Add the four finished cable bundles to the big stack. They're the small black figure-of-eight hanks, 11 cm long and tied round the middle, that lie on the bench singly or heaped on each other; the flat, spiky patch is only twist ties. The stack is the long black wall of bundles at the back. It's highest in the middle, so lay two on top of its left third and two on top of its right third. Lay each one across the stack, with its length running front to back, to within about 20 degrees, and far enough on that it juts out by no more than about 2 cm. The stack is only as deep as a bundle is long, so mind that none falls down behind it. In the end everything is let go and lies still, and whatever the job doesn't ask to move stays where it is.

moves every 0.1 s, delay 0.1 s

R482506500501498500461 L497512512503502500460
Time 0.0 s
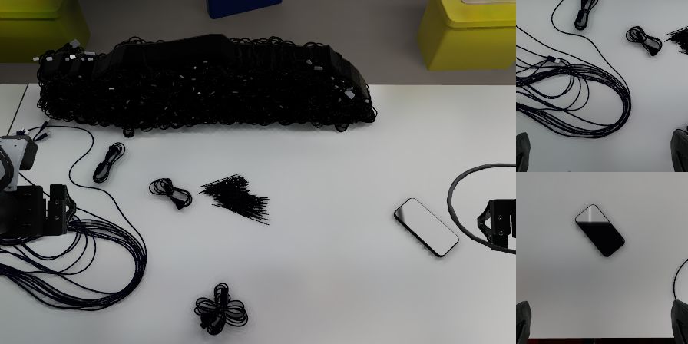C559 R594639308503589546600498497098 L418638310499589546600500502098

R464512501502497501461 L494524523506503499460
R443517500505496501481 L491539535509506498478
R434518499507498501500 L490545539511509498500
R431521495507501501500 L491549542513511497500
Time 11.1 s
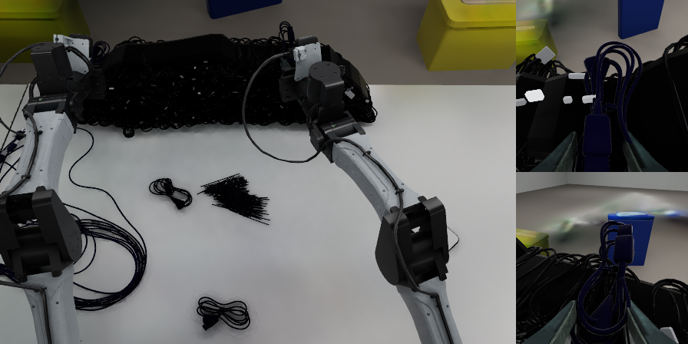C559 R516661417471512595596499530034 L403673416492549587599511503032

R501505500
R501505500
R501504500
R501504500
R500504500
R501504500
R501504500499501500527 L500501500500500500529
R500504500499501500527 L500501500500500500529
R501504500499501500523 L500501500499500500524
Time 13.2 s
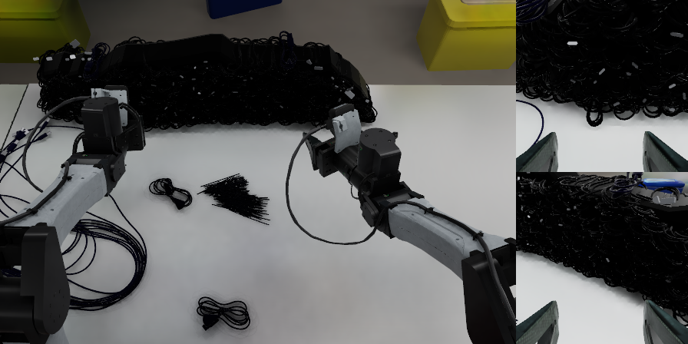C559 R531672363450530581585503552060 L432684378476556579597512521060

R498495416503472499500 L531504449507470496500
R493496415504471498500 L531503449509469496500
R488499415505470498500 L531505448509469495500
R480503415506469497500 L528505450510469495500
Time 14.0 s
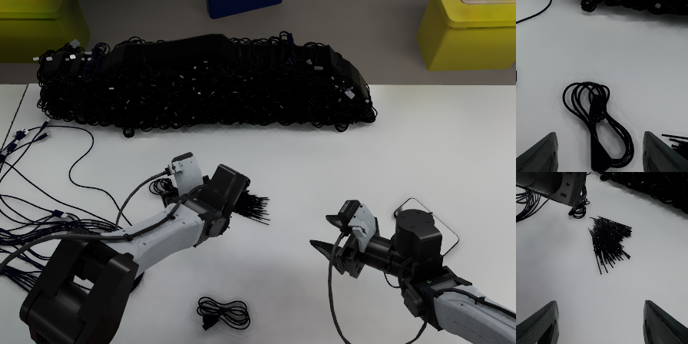C559 R525686314420539546551503586060 L458699348446558561581516557060

R445508429511470498500 L501484500515487494500
R443506438512473499500 L496483504512491496500
R443511444510475498500 L495486503508494498500
R453513455508481497500 L495489502506496499500
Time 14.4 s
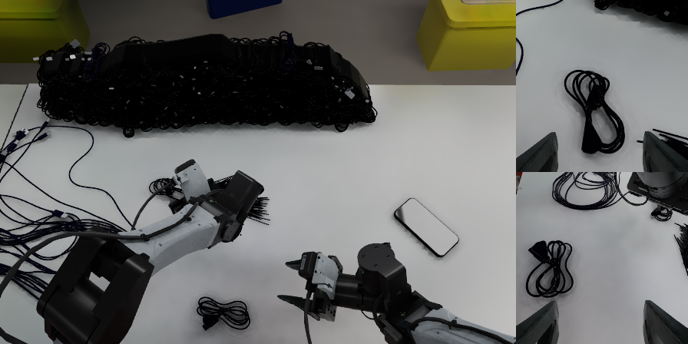C559 R506691292410539520521496598060 L459698348443555561576507565060

R460508466508485498500 L496490502505497500500
R473495483509491501500 L497491502504498500500
R482487496509495503500 L498492502503498500500
R488480503509498505500 L499493502
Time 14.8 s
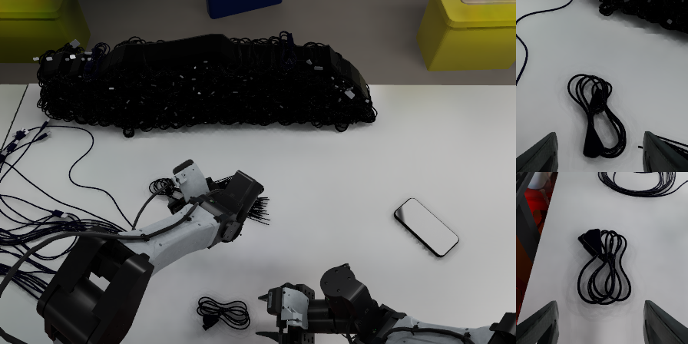C559 R499698283411544510509496599060 L458697348441553561574505567060

R488480503508498506500 L499495501
R489481502507497505500 L499497500
R489482500507497505500 L499498499
R492485500506498504500
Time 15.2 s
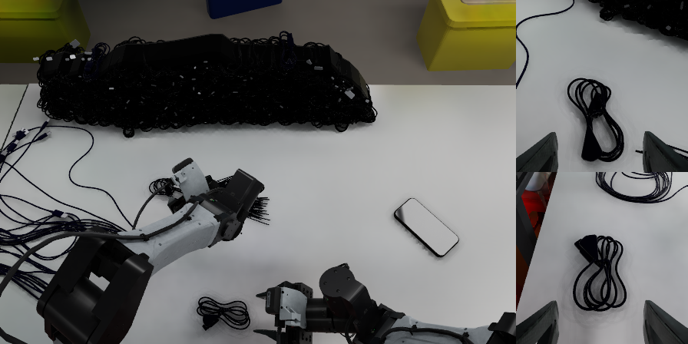C559 R498696283410542511509492599060 L458696349441552562574504567060

R495488500504498503500
R497491501503499502500
R498491501
R499495500
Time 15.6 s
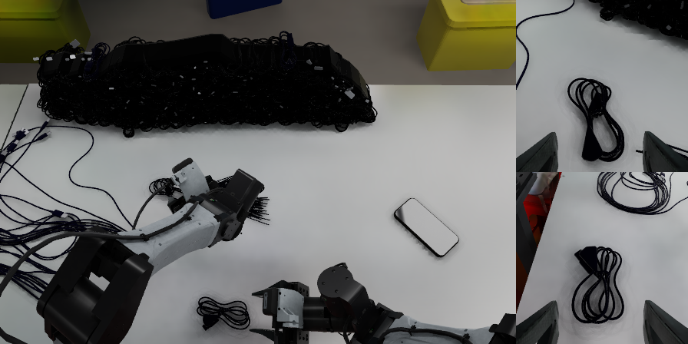C559 R497694283409539512508489599060 L458696349441552561574504567060

R500498499
hold
hold
hold
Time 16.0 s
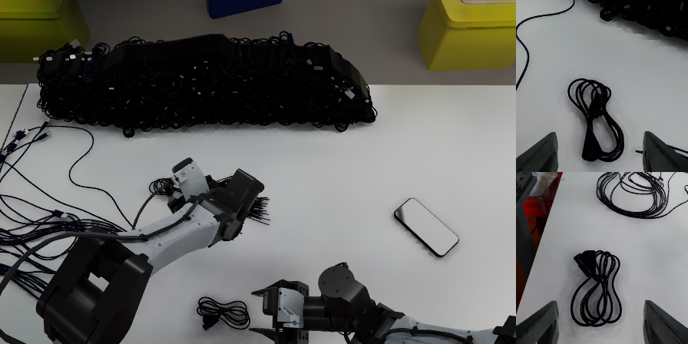C559 R497693283409539512508488599060 L458696349441552562574504567060

hold
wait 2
R491513499499502500500 L494515507499500500506
R482526499499503500500 L488528515499500500506
R481544499497504498500 L485542516
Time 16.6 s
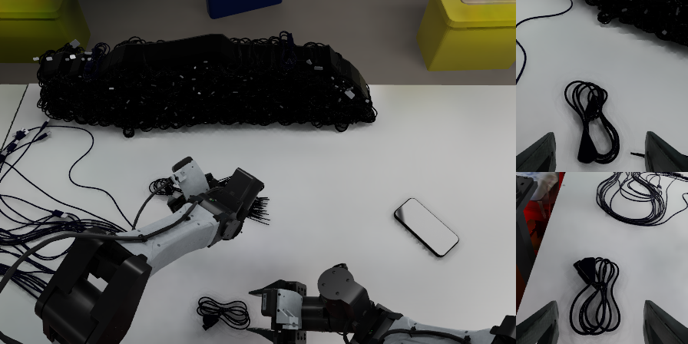C559 R493693282407534511506485599060 L459695352443551565574496567065

R486554502495506495500 L481558511493500504500
R492546504495506495500 L486561503490501505500
R495538505496505496500 L490554500490502505500
R499524505497505498500 L494538498493502503500
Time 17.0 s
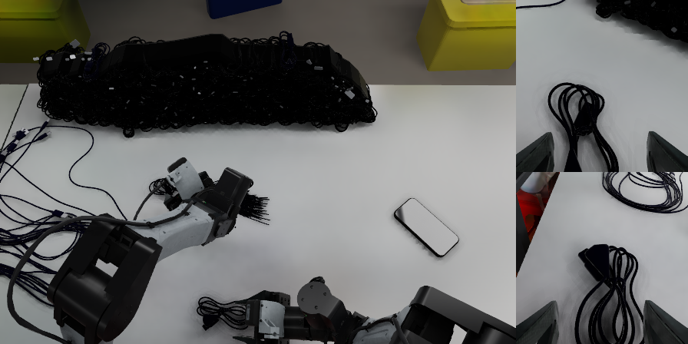C559 R488707282408537513508486599060 L455707356442551564573498568065

R501517503497504498500 L495528497494501503500
R503511502497503498500 L495523496494501503500
R503510501497502498500 L496522497494500502500
R503510501497502498500 L496522497494500502500
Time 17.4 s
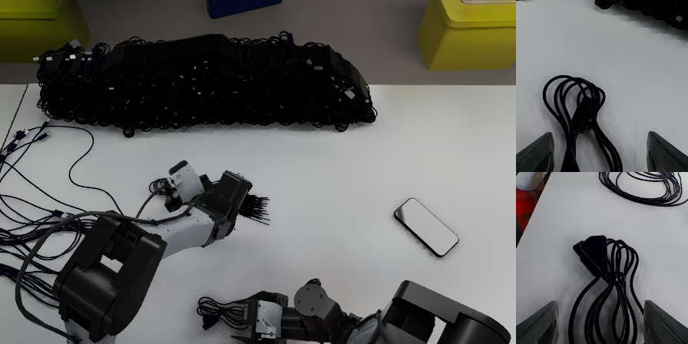C559 R488708283408537514509487599060 L454708356442551563573499568065

R503510501497502498500 L496522497495500502500
R503509501498502498500 L497517498496500502500
R502505501 L498509499
R501503501 L499503500
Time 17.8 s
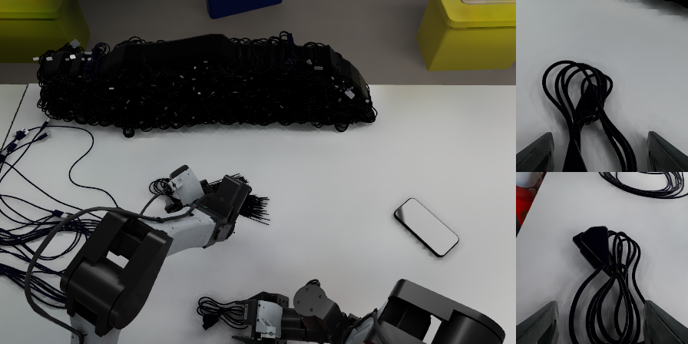C559 R488710283409539514511488599060 L454712355441552561573503568065

L499503500
L499502500
L500503500
L500502500
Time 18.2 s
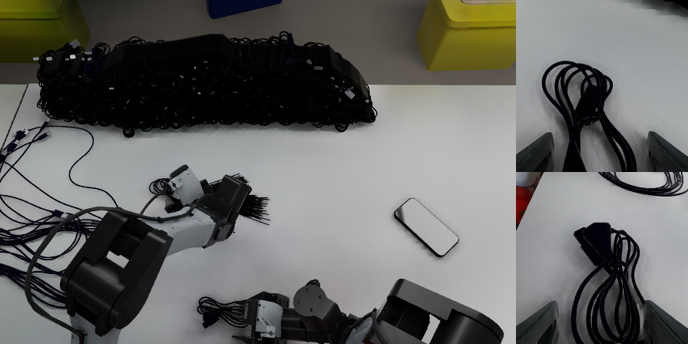C559 R488710283409539515511488599060 L454712355441552562573503568065

L500502500
L500502500
L500502499
L500502500
L500502500
R501501500500500500460 L500503500499501500460
R501501500500500500460 L500503499499501500460
R501501499499499500461 L500503498499501500460
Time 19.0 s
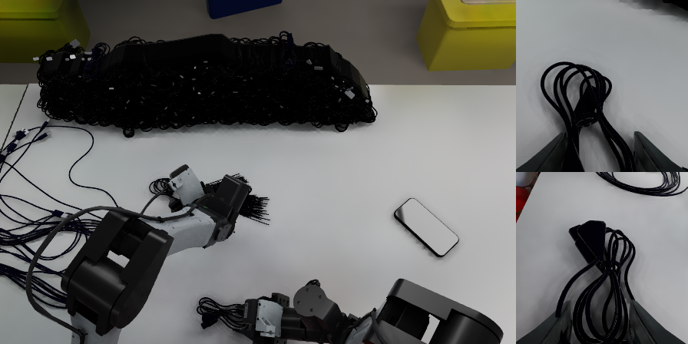C559 R488708285408536518514485598021 L454712355441552562573503568038

R502507494497498497477 L500503498499500499463
R503510490495497496484 L500503498499500499463
R503509490496497497484 L500502498499500499463
R502490491496497497484 L500486498
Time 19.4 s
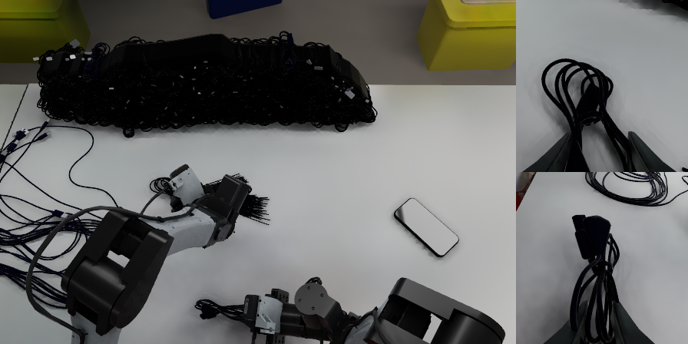C559 R487708286408535519515485598017 L454712355441552562573503568038

R502472492496498497490 L500470499
R512454505496507500490 L491453503500508498490
R518439521499515505490 L484437511503515496490
R530436544500529508490 L470433517503526496490
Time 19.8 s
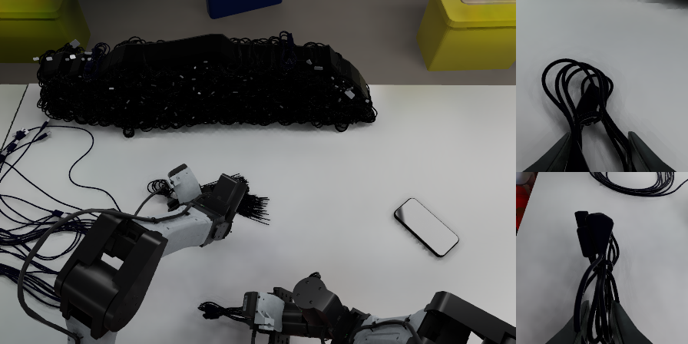C559 R491697287412542521519491598016 L448706356447556564579504562038

R542445560499539507490 L464437520502534499490
R551455569497545506490 L463453517498540502490
R554458571496548505490 L469464515496544504490
R553453572498548507490 L482468514498542502490
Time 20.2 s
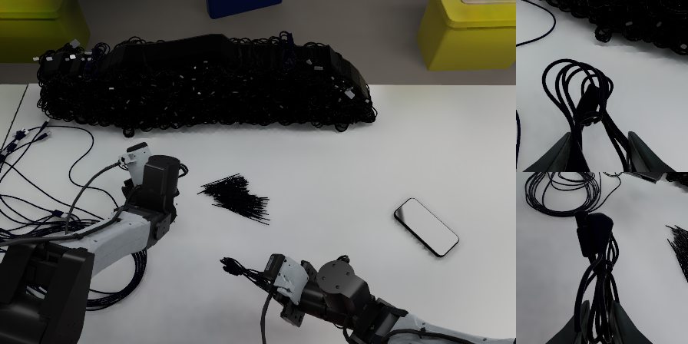C559 R505687305428545553557496582016 L430697361470560574593503535038

R550444574501548508490 L493464513502538500490
R544445565503542509490 L507465510505528500490
R539450555503537508490 L514466507507518500490
R528462536504525507490 L514466506508511500490
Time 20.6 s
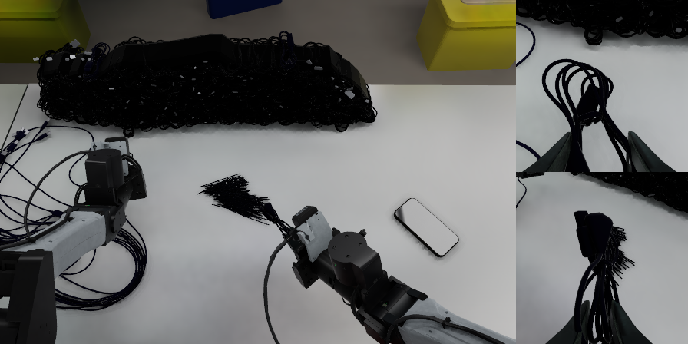C559 R516678324452545575584500554016 L427697362489564576599503512038

R518469522505516506490 L510466506509506499490
R511477512505509504490 L508465505509503499490
R508479509504506504490 L506465505509502499490
R506478508505504504490 L503469505508500500490
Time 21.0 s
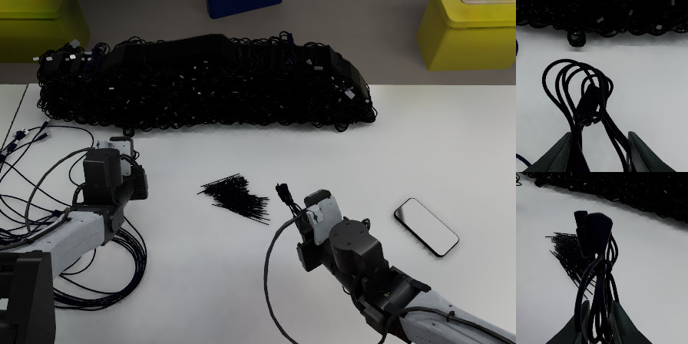C559 R518676326457545578588501548016 L429693362492562578600502508038

R505478508505504504490 L501479504505500500490
R504480506505503503490 L501489503503500500490
R502484504504502503490 L501493503
R502492502 L501494503
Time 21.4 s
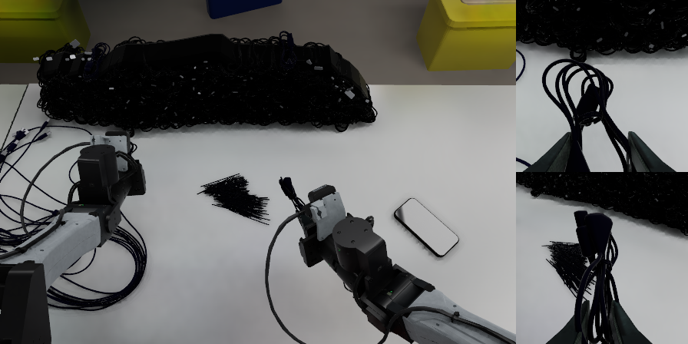C559 R519672328458541581589501545016 L429690363492560580600502508038

R501497502 L501494503
L501495503
L501496502
L501498501
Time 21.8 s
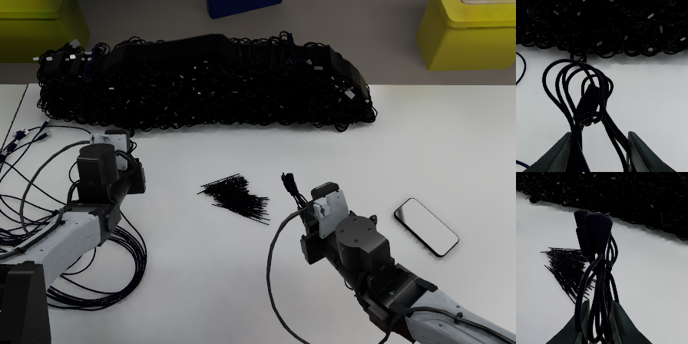C559 R520671328459540582590502544016 L429689363492559581600502508038

hold
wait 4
R502497517502505499490 L486490509504503499490
R504492536505510498490 L472480518508507499490
R508488560508517497490 L455469530513512498490
